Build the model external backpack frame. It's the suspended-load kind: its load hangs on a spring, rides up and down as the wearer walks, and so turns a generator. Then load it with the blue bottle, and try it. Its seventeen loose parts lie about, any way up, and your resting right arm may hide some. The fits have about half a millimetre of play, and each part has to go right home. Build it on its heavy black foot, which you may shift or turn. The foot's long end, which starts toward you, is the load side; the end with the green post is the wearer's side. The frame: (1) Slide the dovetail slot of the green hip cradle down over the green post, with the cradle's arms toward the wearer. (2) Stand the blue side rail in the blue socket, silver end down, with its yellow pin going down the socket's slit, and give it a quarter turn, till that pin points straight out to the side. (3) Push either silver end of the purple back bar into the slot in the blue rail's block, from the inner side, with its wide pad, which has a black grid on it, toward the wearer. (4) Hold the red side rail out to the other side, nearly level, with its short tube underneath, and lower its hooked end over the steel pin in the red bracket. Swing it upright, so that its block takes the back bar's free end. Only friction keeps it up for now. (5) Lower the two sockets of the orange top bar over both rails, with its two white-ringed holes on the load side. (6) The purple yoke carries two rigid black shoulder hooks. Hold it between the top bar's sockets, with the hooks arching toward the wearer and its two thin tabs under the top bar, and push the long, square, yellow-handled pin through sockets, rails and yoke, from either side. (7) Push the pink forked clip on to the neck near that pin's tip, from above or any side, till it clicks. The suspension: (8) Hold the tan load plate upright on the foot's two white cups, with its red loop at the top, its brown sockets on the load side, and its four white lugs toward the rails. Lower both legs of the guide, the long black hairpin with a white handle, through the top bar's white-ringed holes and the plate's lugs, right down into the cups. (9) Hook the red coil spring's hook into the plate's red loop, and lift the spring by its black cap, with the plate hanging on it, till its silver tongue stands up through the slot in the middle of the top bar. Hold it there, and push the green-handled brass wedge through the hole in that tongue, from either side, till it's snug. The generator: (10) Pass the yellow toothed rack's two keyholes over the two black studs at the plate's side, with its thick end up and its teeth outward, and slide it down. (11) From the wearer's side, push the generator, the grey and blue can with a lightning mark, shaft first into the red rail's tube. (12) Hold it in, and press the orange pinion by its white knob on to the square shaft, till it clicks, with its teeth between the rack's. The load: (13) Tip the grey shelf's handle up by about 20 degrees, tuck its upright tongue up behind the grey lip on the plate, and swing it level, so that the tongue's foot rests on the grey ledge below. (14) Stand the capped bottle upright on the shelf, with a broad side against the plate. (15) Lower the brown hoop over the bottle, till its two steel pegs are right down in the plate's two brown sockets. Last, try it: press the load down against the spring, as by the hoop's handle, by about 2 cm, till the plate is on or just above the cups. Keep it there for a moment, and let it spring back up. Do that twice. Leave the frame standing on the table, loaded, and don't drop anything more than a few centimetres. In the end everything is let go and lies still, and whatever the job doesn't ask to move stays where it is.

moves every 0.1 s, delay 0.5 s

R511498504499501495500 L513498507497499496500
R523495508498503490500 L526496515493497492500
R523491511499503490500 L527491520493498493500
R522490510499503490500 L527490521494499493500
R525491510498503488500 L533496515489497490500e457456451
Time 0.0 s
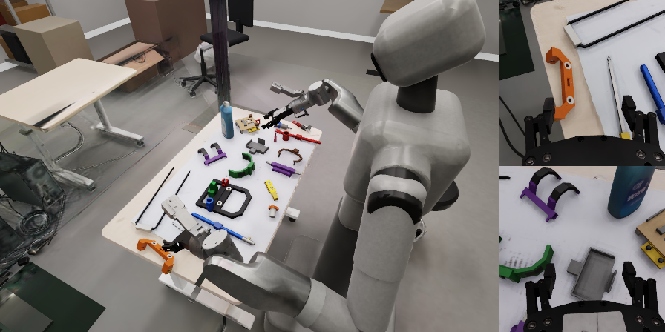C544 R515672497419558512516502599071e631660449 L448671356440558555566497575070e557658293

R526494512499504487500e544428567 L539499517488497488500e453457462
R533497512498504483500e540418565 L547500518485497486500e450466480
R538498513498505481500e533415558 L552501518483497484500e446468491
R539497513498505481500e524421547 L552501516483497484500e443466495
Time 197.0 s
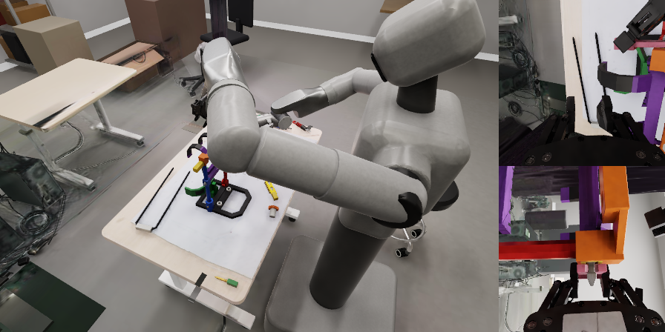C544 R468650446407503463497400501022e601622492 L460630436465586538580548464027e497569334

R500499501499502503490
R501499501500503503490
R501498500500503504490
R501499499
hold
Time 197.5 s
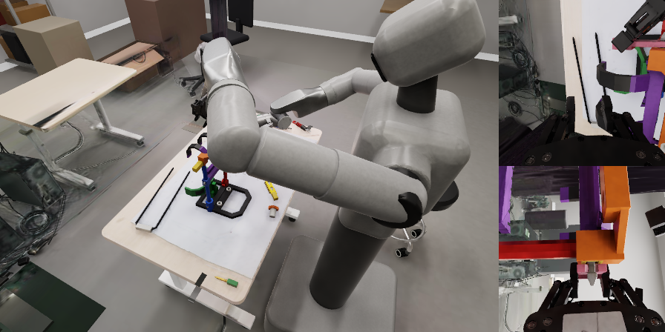C544 R467650446407502463497400501022e600622492 L460630436465586538580548464027e497569334

hold
hold
R502500498
R504500497
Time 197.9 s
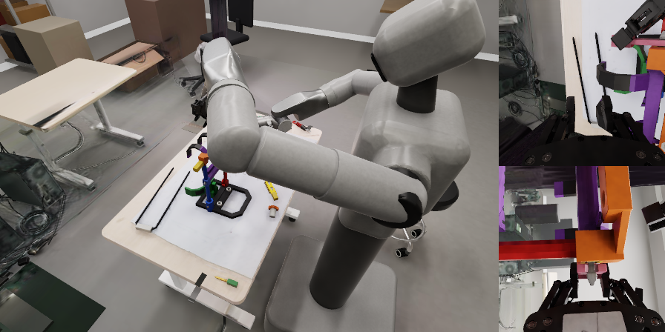C544 R467649447406497467502400501022e601623491 L460630436465586538580548464027e497569334

R505500497
R504500499
R504500499
R502500499
hold
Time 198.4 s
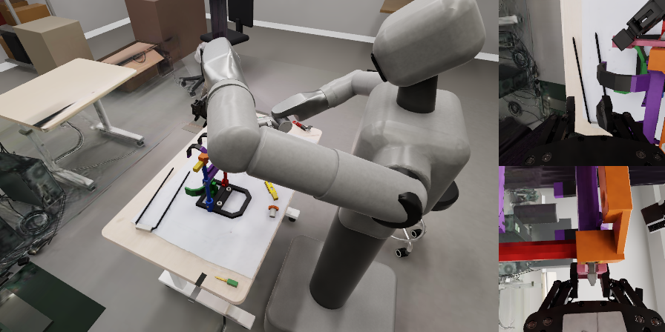C544 R468649446406497467503400502022e601623491 L460630436465586538580548464027e497569334

hold
hold
R500500500
R498500501
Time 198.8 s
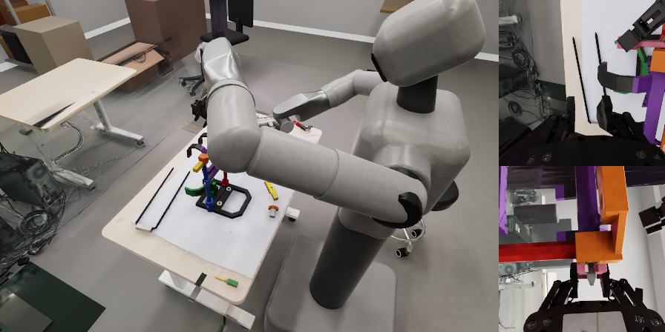C544 R469649446406497467503400502022e602623491 L460630436465586538580548464027e497569334

hold
hold
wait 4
R502500499
R503500498
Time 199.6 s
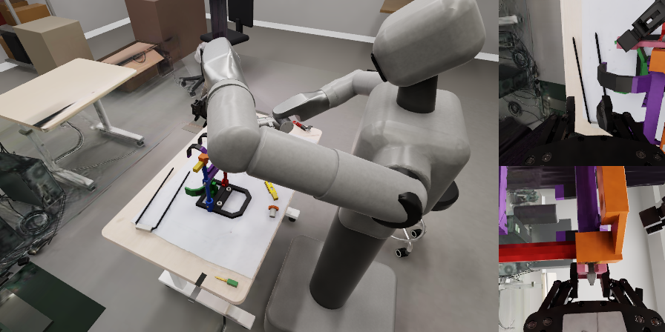C544 R468649446406497467503400502022e601623491 L460630436465586538580548464027e497569334

R503500499
R503500500
R502500500
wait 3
R502500499
R504500498
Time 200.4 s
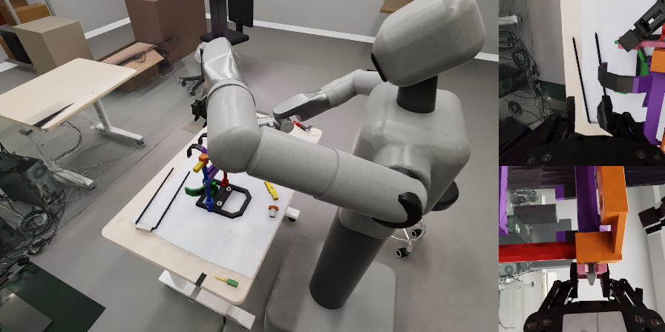C544 R469649445406497467503400502022e602623492 L460630436465586538580548464027e497569334

R503500499
hold
hold
hold
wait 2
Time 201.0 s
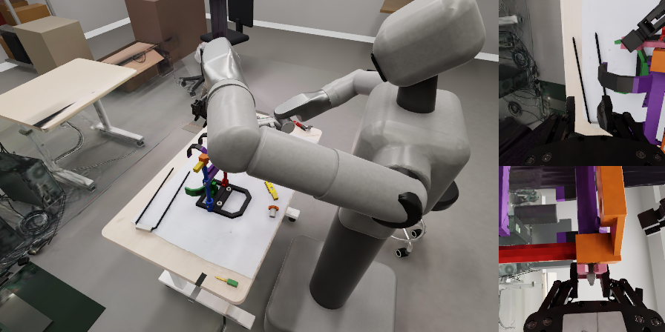C544 R470649445406497467503400502022e602623492 L460630436465586538580548464027e497569334

R499500500
R497500501
R495500501
R494500502
R496500502
R497500502
R498500501
R498500502
R498500502
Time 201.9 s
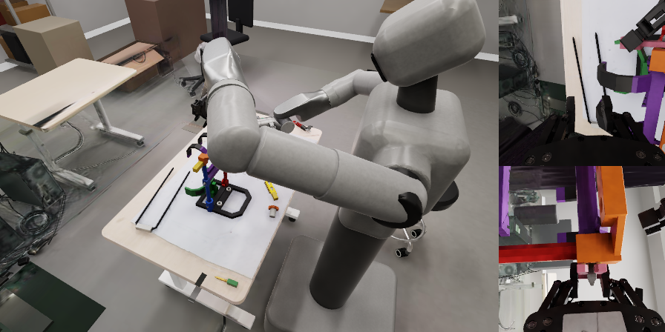C544 R469649445406497467503400502022e602623492 L460630436465586538580548464027e497569334

R498500502
hold
hold
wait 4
R500500500500500500514
